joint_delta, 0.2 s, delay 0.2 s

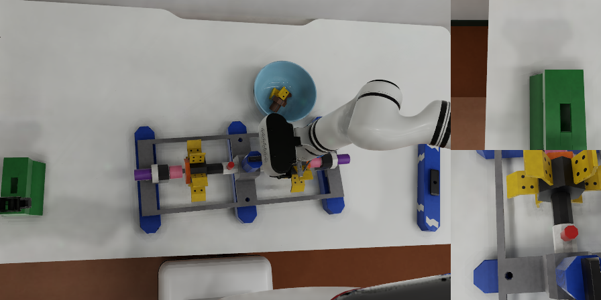R joints 72 96 23 70 86 -54 -208, 311 -38 106, -1 17 -98, 100 7 0, 24. L joints -22 -48 -19 -82 -99 27 176, 240 472 104, 14 0 -99, 0 -100 0, 57. Camera 153 197 892, 23 -17 -96, -5 -98 17

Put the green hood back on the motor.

R516435522573521466521501 L470418483615470538549499
